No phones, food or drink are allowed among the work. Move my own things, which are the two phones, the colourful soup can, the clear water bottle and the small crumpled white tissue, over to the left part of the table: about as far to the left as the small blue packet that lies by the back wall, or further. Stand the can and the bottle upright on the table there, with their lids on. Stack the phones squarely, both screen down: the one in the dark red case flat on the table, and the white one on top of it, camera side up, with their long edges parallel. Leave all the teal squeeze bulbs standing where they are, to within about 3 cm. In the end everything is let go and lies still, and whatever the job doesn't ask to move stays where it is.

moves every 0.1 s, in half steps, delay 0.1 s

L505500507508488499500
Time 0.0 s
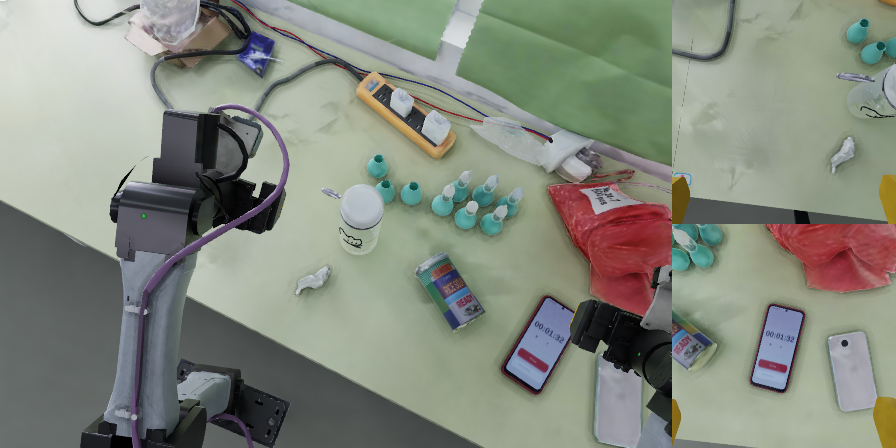C571 R594693278514589543593502465093 L465688328516586548594502466093

L509498512514478497500
L533506503528466494500
L549502494539454490500
L576506476549450484500
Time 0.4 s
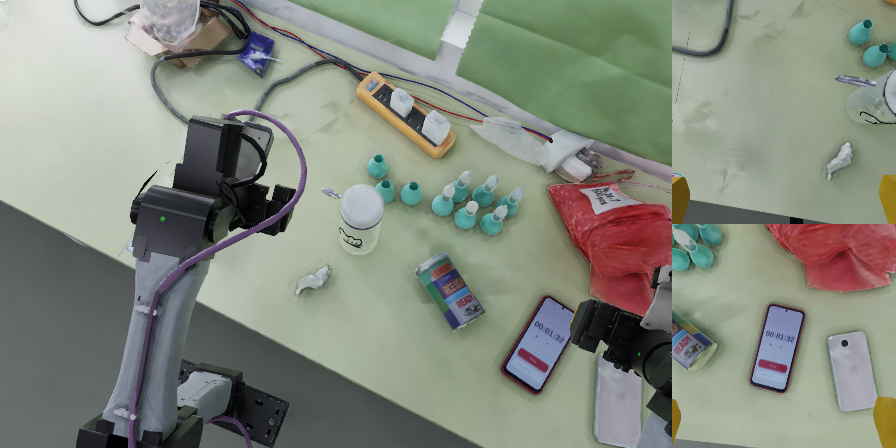C571 R594693278514589543593502465093 L470693327513586550596503471093

L585506475556444479500
L595516473556444477500
L597520474554444473500
L607522479552450472500
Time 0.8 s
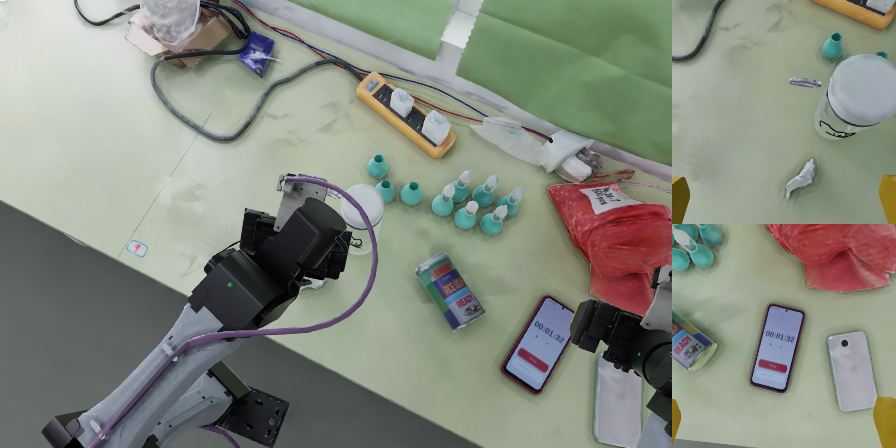C571 R594693278514589543593502465093 L489701316510575565598505480093

L614530481548458474500
L596544511537470480500
L572554537529480487500
L526538552521482492500
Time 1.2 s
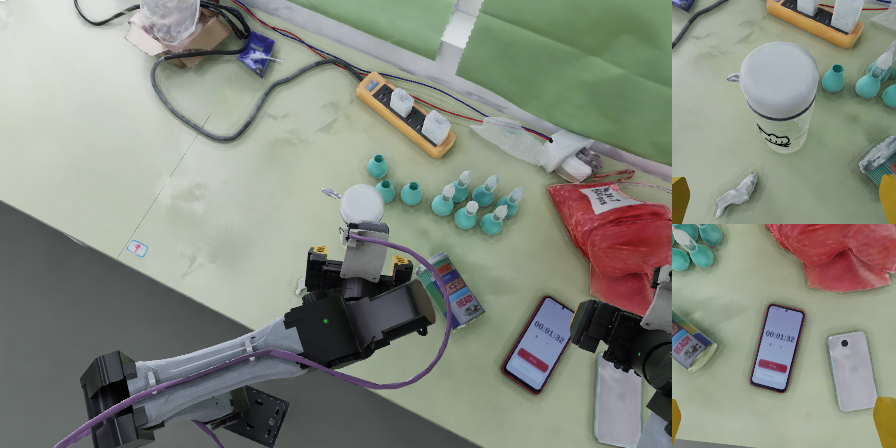C571 R594693278514589543593502465093 L509712310507564577599503488093

L501524549514484497500
L492504535510488498500
L489494523509492501500
L493494515508494504500
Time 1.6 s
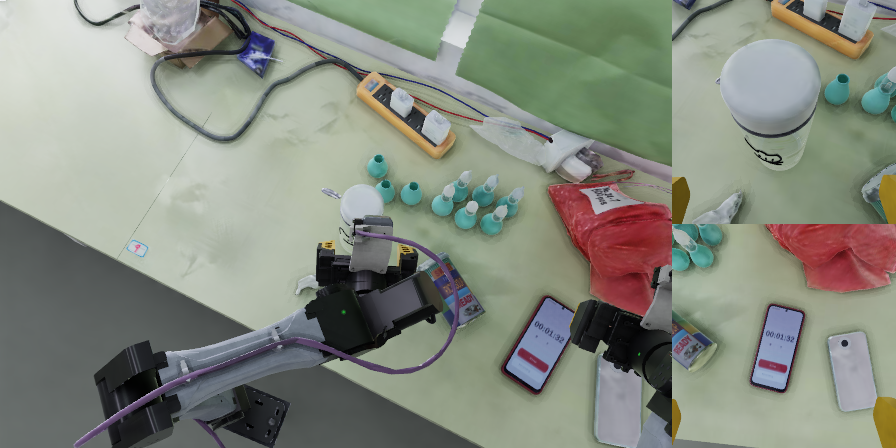C571 R594693278514589543593502465093 L511717315505561579600501493093

L492494514508496504500
L490496512506496504500
L490496512506494504500
L489496511506494504500
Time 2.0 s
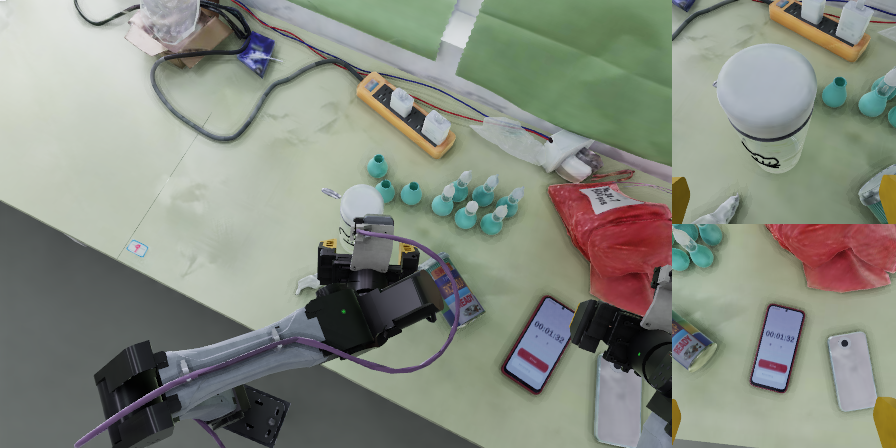C571 R594693278514589543593502465093 L511717316505560579600500493093

L489496511506494504500
L489496511506494504500
L489496511506494504500
L489496511506494504500
L489496511506494504500
L491496510506496504500
L492498507504496505500
L495498504
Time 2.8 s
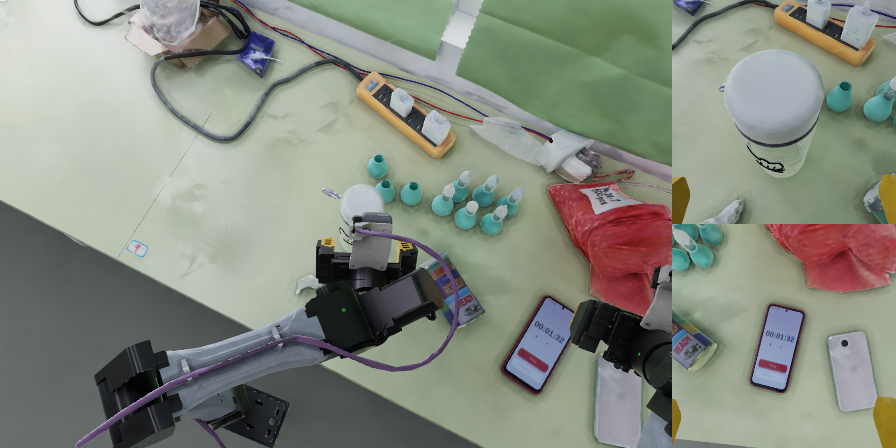C571 R594693278514589543593502465093 L511717317503559581600501495093

hold
hold
hold
hold
L506502511501504497500
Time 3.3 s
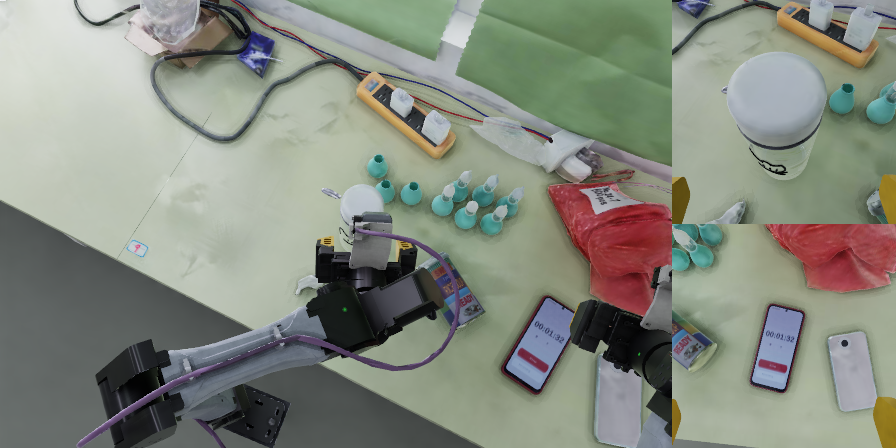C571 R594693278514589543593502465093 L510717317502559581600502496093

L515504522502506495500
L517518545504508494500
L518534559502508493500
L517546564500508494500
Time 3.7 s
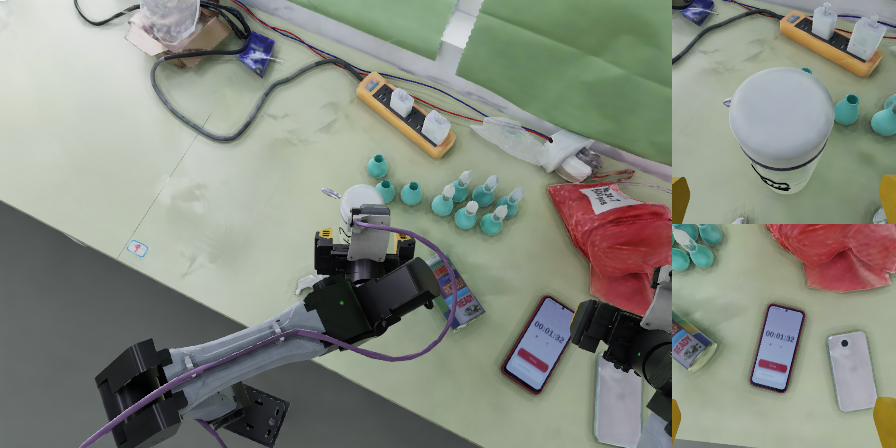C571 R594693278514589543593502465093 L509718322501556583600502497093

L521548561498510494500
L524540547497510493500
L523534538497510493500
L522524524497510493500
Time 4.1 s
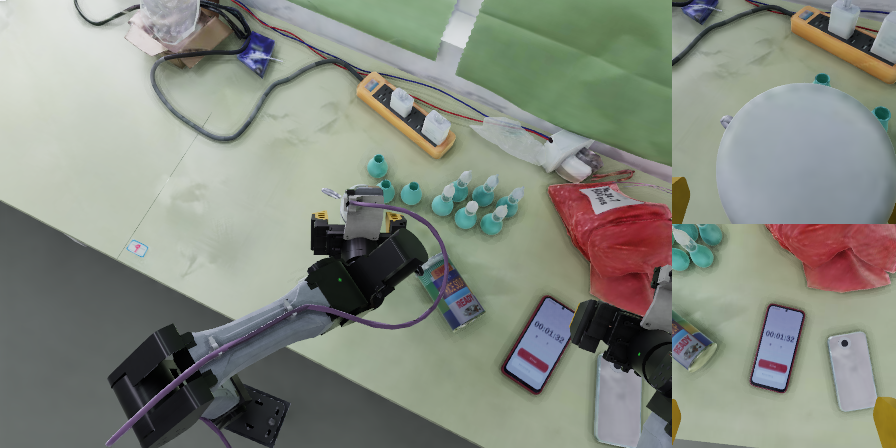C571 R594693278514589543593502465093 L507726332498557582600505499093

L518520515495510493500
L519512506495508493500
L517510500495508493500
L518510497495508493460
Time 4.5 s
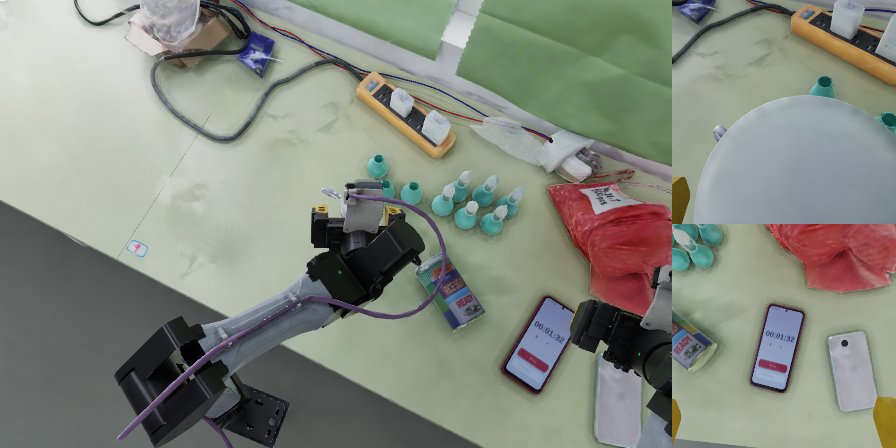C571 R594693278514589543593502465093 L507728334498557582600505499093

L518508497495508493460
L514510497496508495460
L513510495494506496460
L513510495494506496460
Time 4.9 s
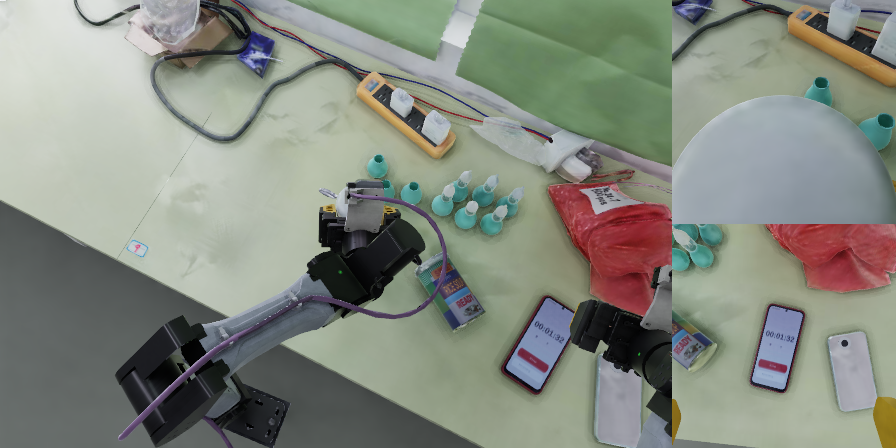C571 R594693278514589543593502465093 L508728335499557582600504498073

L511510496496506495460
L511510496494506496490
L511510496494506496490
L511510496494506496490
L511510496494506496490
L511510496496506495490
L511510496496506495490
L511510496496506495490
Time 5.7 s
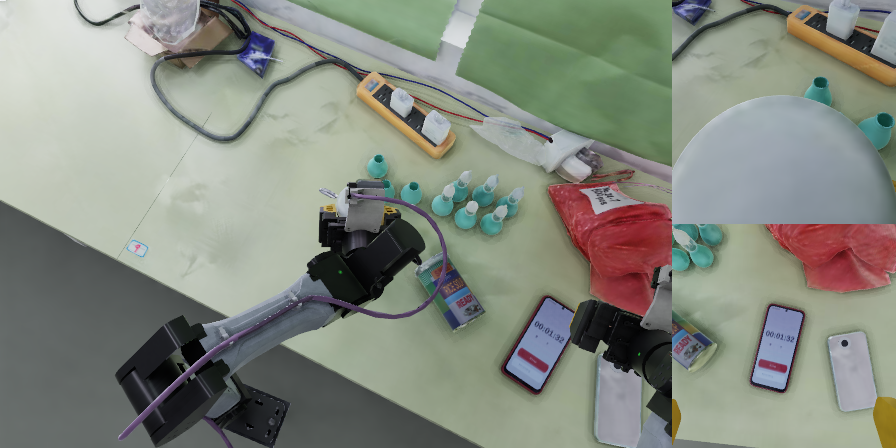C571 R594693278514589543593502465093 L508728335499557582600505498074

L511510496496504495490
L511510496496504495490
L509510497496504495490
L509510497496504495490
L511510496496504495490
L511510496496504495490
L509510497496504495490
L509510497496504495490
L509510497496504495490
L511510496496504495490
L511510496496504495490
L509510497496504495490
L509508497496504495490
L509508497496504495490
L504500492494504500490
L500492487489506504490
L493452494489508504490
L487412500491510503490
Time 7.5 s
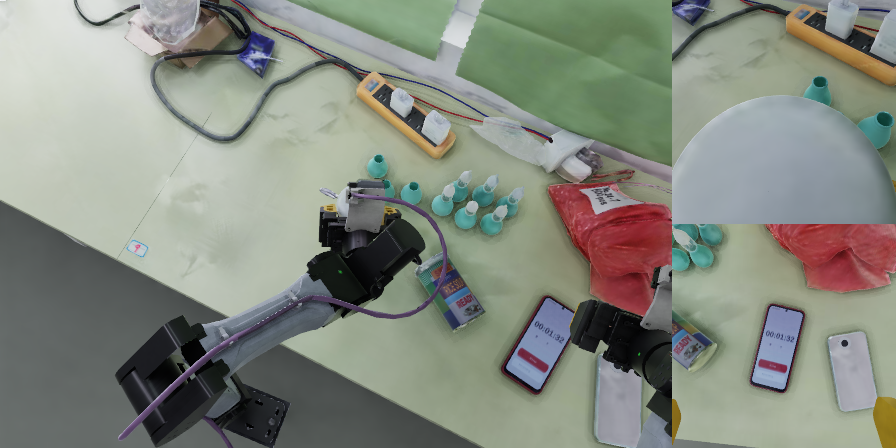C571 R594693278514589543593502465093 L508728335500558581600505497074

L452400531497508497490
L421388562511504489490
L388394582520500486490
L378402586525498486490
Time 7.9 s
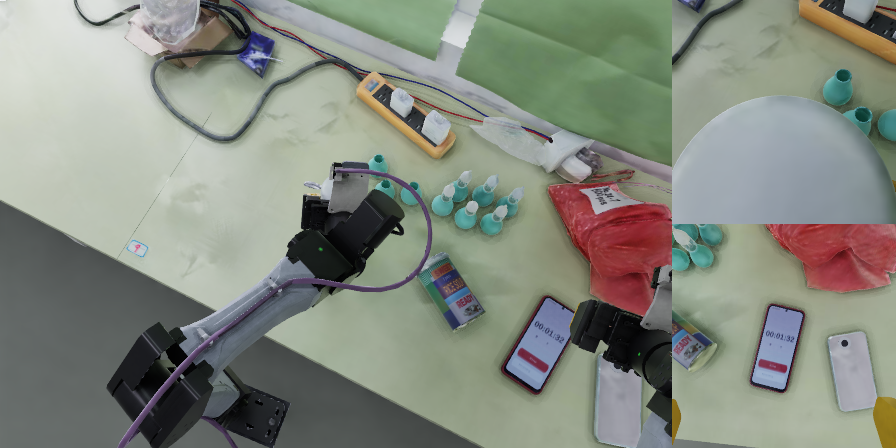C571 R594693278514589543593502465093 L498724339498567574600508496074

L381420583526502488490
L388430584526504490490
L392428587528504490490
L394418593533504490490
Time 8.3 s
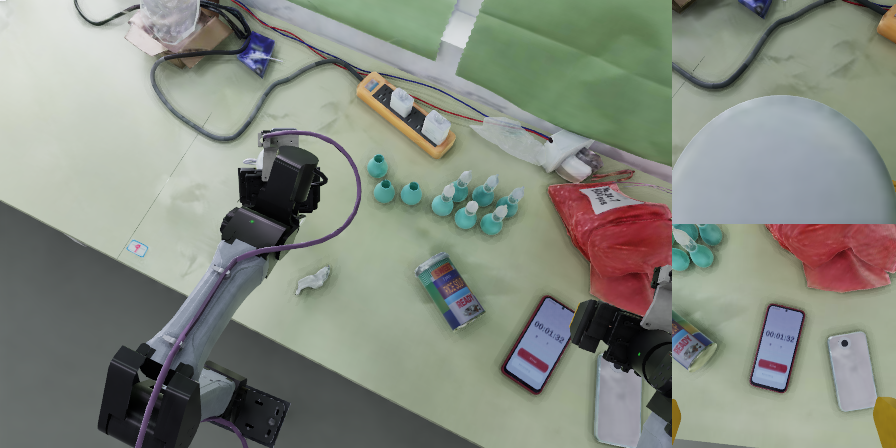C571 R594693278514589543593502465093 L472724350492569572600507505074

L395418601533504492490
L391420609535502496490
L390414618535502497490
L388400623540502498490
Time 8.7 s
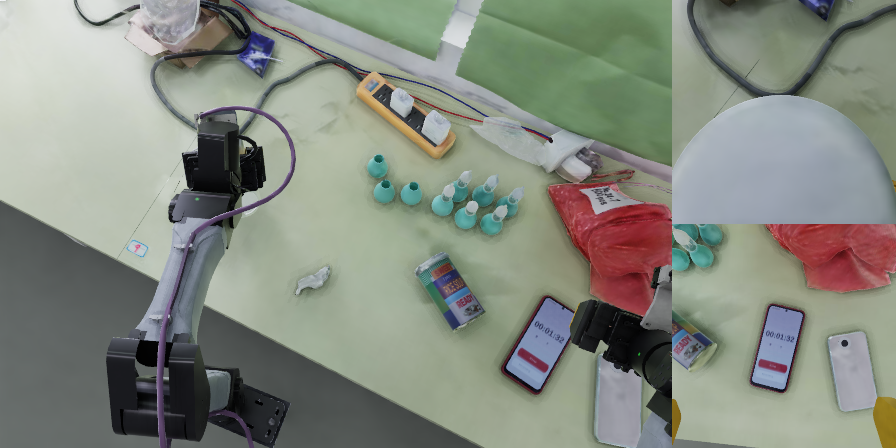C571 R594693278514589543593502465093 L449727359488572569599505512074

L384396624541502502490
L376404619537500503490
L375406617536500506490
L375404617534500506490
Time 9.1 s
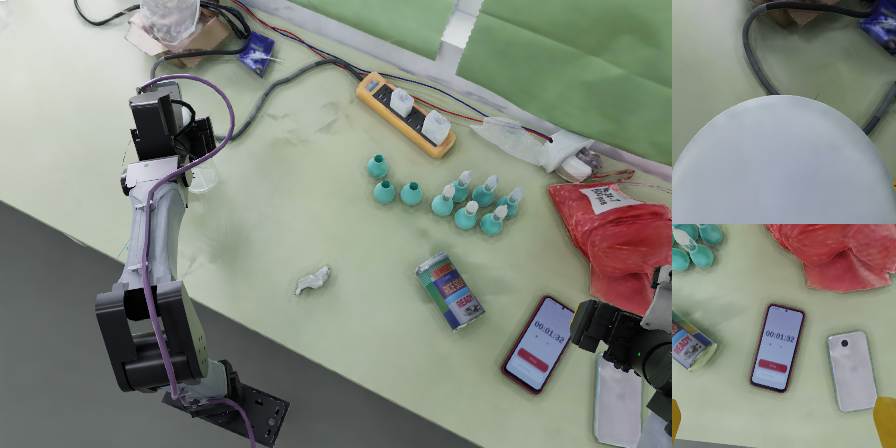C571 R594693278514589543593502465093 L427727372484571568598503520074

L372410614531500508490
L372416610528500507490
L371414606529500508490
L371412606529500508490
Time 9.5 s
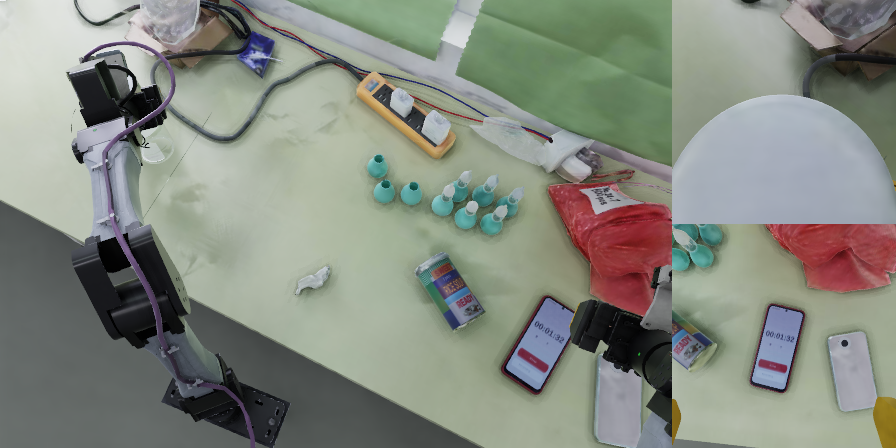C571 R594693278514589543593502465093 L403727387479569569596502527074

L391428596532500512490
L409446587533502513490
L452464561528504511490
L478478549526506512490
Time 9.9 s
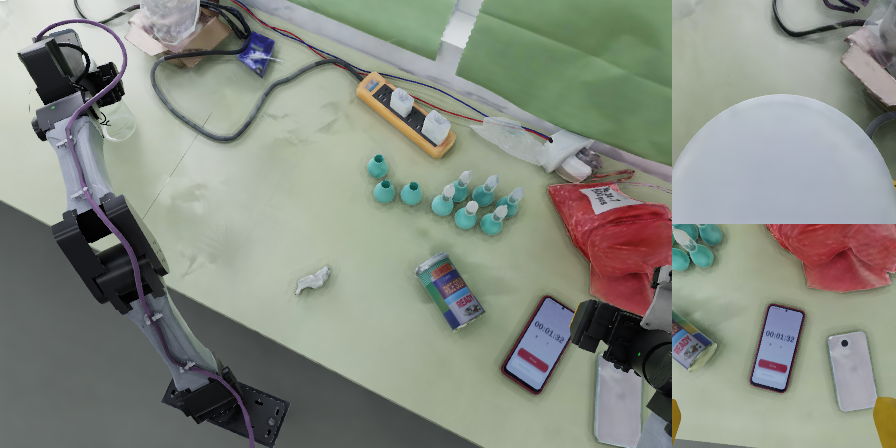C571 R594693278514589543593502465093 L385728397475566571595502532074

L494486534521506509490
L499494526517506506490
L500502522512506504490
L502510516508506504490
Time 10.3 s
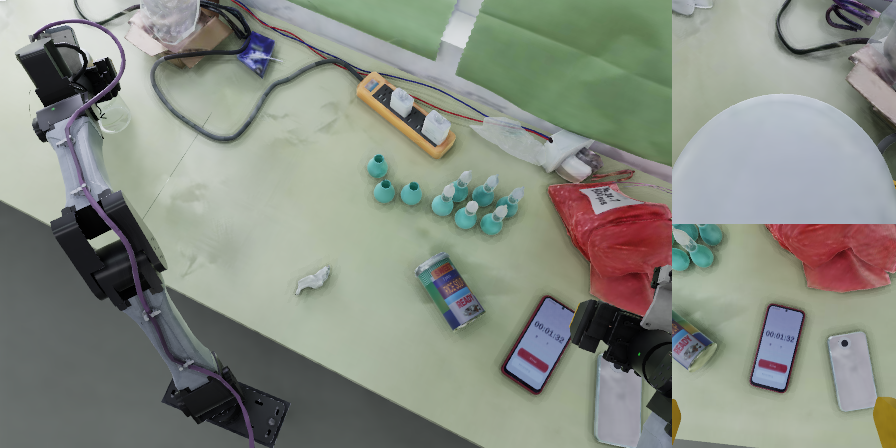C571 R594693278514589543593502465093 L383728400474561575595502531074

L503510514507506502490
L503508514505504502490
L504508511504504500490
L503508509
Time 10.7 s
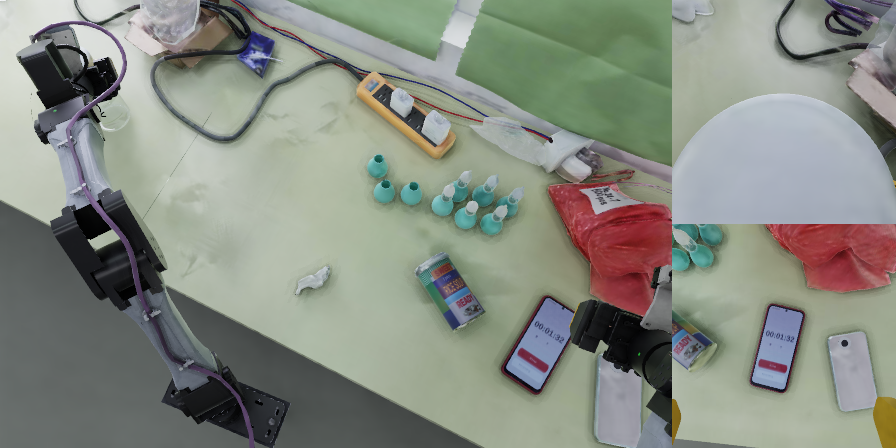C571 R594693278514589543593502465093 L383728401473559576595503531074

L503508509
L506508511
L505508509
L505508509
L505510509
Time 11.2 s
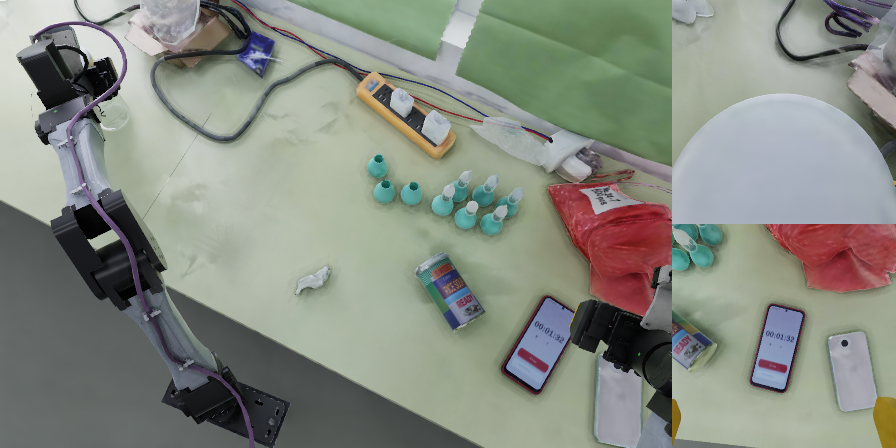C571 R594693278514589543593502465093 L382728401473559576595503531073

L505508509
L505508509
L505508507502504499520
L505508507502504499520
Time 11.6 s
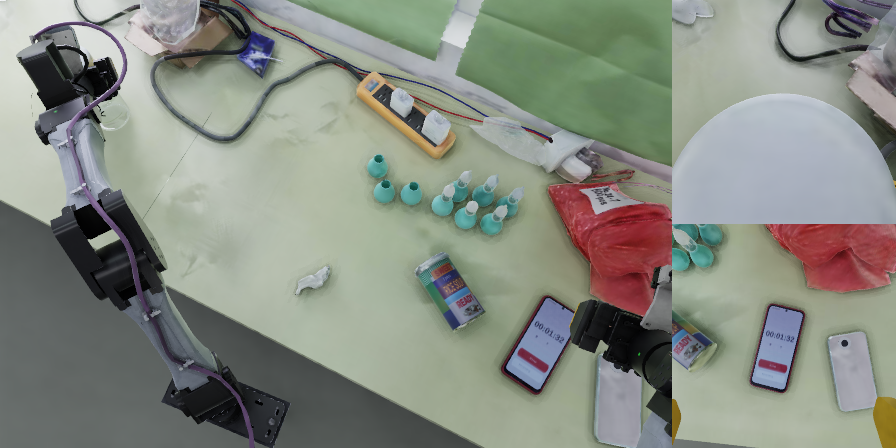C571 R594693278514589543593502465093 L382728401473559576595503531074

L505508507502504499518
L505504509
L509492497
L513482484
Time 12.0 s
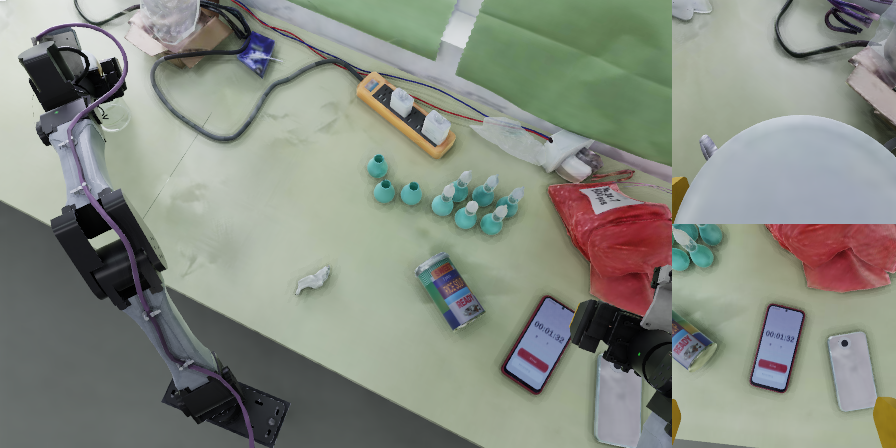C571 R594693278514589543593502465093 L383729401474559576595503531092

L525456448502504499500
L533412417504504500500
L546362389508500504500
L556334376510496505500
